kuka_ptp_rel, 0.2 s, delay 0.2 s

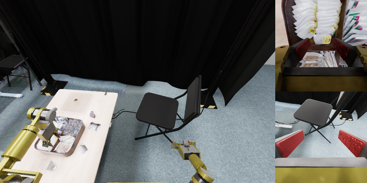R joints -119 96 -121 93 -60 -39 -126, 430 -291 58, 71 -1 -70, 2 -100 4, 83. L joints -101 -84 95 -77 4 87 -85, 433 577 56, 2 18 -98, 99 -17 -1, 63. Torso joints 288. Base. Camera 60 -2 940, 69 0 -73, 0 -100 0

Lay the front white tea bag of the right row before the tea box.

L: PTP_REL {A1 -0.17, A2 0.00, A3 0.12, A4 2.73, A5 0.00, A6 -2.53, A7 -0.25}
L: GRIP(63.4)
